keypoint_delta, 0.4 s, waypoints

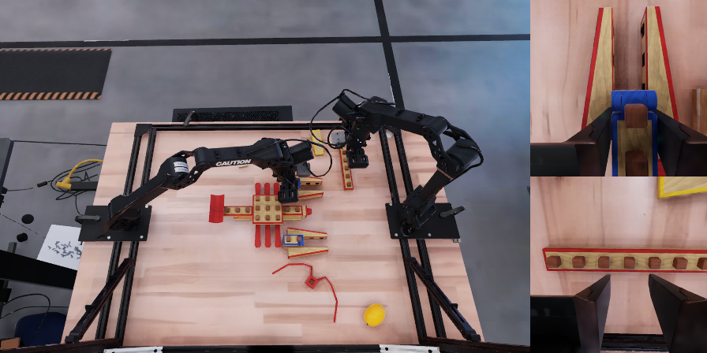R 293 946 526, 0 100 0, -2 0 100, 32. L 93 972 420, 33 94 0, 1 -1 -100, 31. Camera 1024, 0 91 42, 100 0 0

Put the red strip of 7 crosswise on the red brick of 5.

R499506503499499503499500494 L500500500500500531500500469
